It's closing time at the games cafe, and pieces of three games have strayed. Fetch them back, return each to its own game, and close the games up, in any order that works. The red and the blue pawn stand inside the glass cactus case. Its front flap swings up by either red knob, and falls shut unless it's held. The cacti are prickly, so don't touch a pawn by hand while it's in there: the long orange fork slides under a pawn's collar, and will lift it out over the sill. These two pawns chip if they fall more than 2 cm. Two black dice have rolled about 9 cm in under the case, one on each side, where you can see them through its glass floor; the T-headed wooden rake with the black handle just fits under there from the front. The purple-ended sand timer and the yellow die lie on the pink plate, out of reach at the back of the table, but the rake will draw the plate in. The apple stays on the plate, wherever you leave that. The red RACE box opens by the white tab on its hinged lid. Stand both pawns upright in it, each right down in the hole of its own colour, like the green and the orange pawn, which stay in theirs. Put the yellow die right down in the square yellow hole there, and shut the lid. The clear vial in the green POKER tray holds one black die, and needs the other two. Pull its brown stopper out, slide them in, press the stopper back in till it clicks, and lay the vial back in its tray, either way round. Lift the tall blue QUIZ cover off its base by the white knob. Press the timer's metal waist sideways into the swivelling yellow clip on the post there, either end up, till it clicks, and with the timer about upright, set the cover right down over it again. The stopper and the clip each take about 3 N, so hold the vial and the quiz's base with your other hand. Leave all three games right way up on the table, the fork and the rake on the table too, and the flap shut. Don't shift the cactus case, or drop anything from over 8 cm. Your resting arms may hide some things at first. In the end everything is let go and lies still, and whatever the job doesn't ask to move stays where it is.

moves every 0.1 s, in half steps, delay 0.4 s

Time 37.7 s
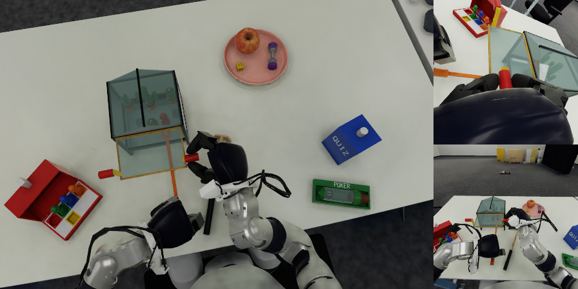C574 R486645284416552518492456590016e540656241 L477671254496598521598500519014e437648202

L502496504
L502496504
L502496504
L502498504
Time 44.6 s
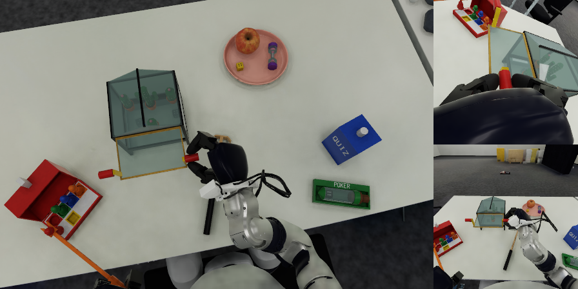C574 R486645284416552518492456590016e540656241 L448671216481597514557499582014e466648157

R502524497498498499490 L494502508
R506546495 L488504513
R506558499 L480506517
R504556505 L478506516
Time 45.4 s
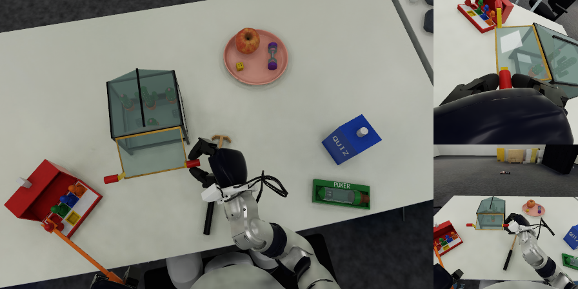C574 R486654283416553515490459591016e542660236 L446672219482597515558498582014e462649159

R497544535503500502490 L483508510
R497536535 L490508503
R497526530 L494506501
R498518526 L496510502
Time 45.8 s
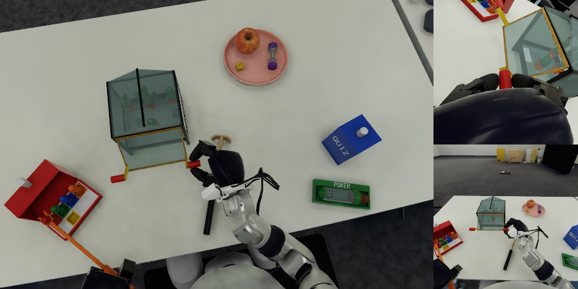C574 R486664286417553515490458590016e543662232 L442672222482597515558498581014e458649161

R499514524 L496512502
R501508518 L496510502
R501506516 L497508500
R501506516 L497508500
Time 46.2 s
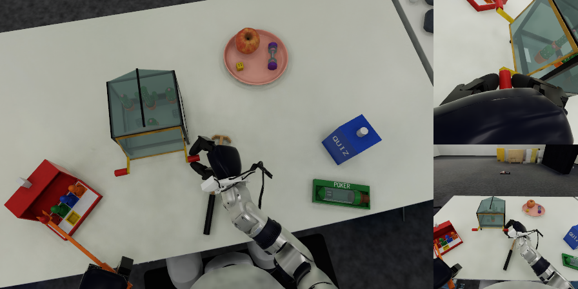C574 R485671291416552515490457590016e541662233 L441674223482597514558499582014e457650162

R500508517 L497510500
R501506516 L498508503
R503502510 L498510503
R502500504 L496514502
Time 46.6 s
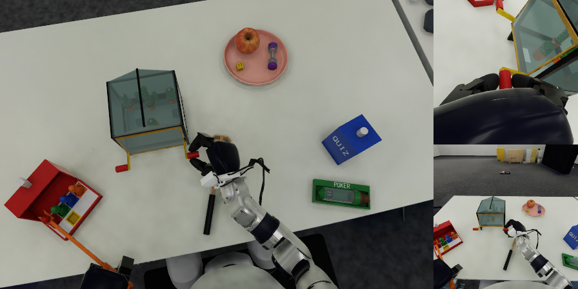C574 R484673294416552515489457590016e540661235 L441676223482597514558499582014e458651163

R503498502 L497510500
R503498502 L497506500
R503498502
R503498502
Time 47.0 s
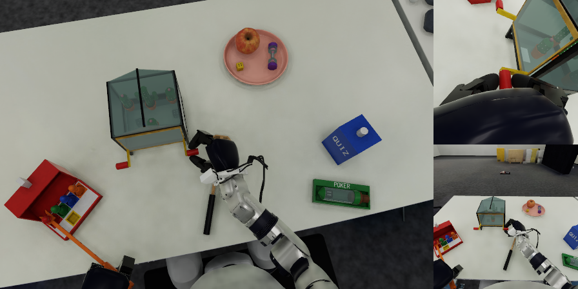C574 R484674295416552516490456589016e539660236 L441677223482597514558499582014e458652163

R503498502
R503498502
hold
hold
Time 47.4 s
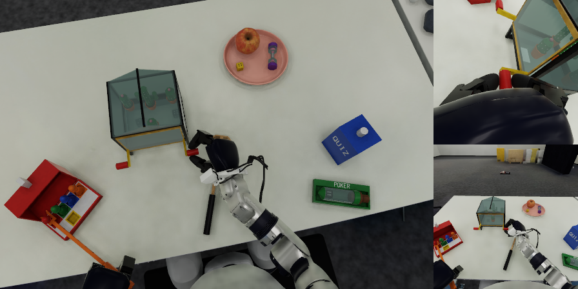C574 R484674295416552516490456589016e539660236 L441678223482597514558499582014e459653164

hold
hold
R500500503500500500533 L512500491
R500500503500500500533 L522500484
